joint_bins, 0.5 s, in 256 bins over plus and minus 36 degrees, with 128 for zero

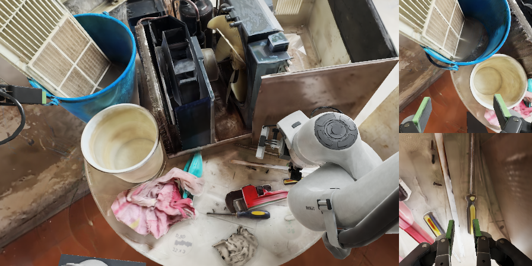R joints 19 0 -11 -164 -29 174 -43, 387 -225 65, 19 -3 -98, 97 -14 19, 31. L joints 6 -62 6 -160 1 127 11, 352 368 400, 48 1 -88, 2 -100 0, 91. Camera 100 -28 844, 41 9 -91, 10 -99 -6

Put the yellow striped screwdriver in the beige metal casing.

127 128 129 128 127 128 129 87 128 128 128 128 128 128 128 255
